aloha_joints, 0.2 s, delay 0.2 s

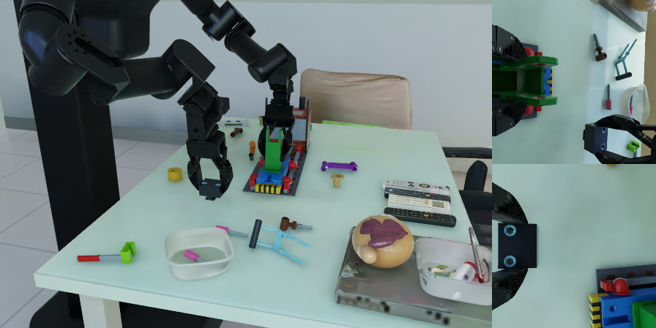R joints -29 -48 72 -126 5 65 45, 263 -112 68, -1 25 -97, 100 0 -2, 56. L joints -28 48 -57 -93 16 13 -45, 377 87 91, 4 -71 -71, -100 -7 2, 42. Camera 648 -1114 556, -26 89 -37, 96 28 0
[-0.482, 0.832, -0.999, -1.622, 0.275, 0.233, -0.782, 0.40, -0.507, -0.830, 1.253, -2.192, 0.092, 1.135, 0.778, 0.53]

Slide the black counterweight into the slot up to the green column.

[-0.482, 0.832, -0.999, -1.622, 0.275, 0.233, -0.782, 0.00, -0.662, -0.675, 1.298, -1.988, 0.104, 1.090, 0.872, 0.15]
